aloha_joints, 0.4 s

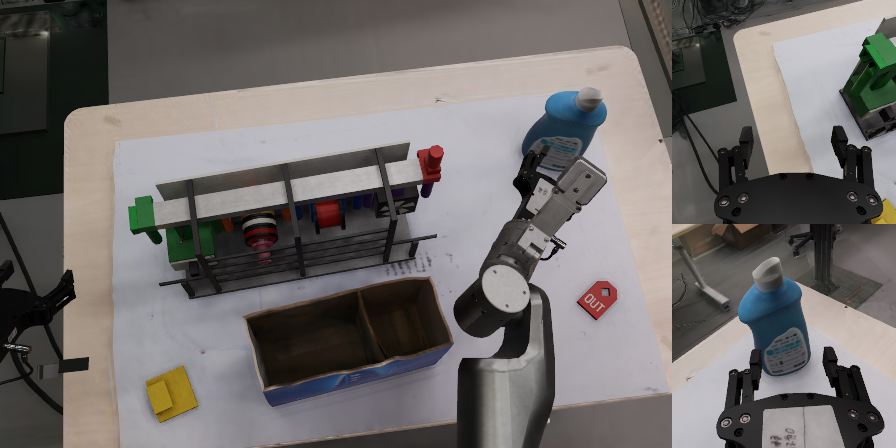R joints 7 -10 7 -95 6 20 -37, 544 -368 159, 74 -60 -30, -66 -74 -14, 55. L joints 7 28 -16 -117 -13 55 -32, 469 318 190, 80 -24 -55, -28 -96 0, 70. Camera 175 -16 1030, 35 -5 -93, -13 -99 0
[0.130, 0.480, -0.287, -2.037, -0.230, 0.956, -0.553, 1.00, 0.121, -0.180, 0.121, -1.653, 0.110, 0.353, -0.649, 0.79]

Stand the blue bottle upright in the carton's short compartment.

[0.130, 0.480, -0.287, -2.037, -0.230, 0.956, -0.553, 1.00, 0.618, -0.189, 0.134, -1.190, 0.142, 0.416, -1.086, 0.78]
